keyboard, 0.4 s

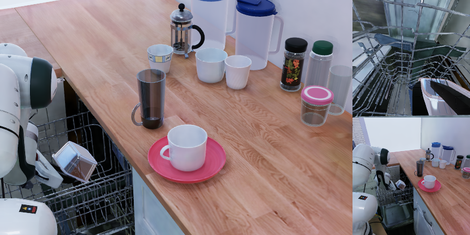R -338 1038 1214, 59 71 37, -58 7 81, 30. Camera 798, 0 55 83, 100 0 0

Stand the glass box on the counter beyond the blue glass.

> d4 r8 w4 q3 l5
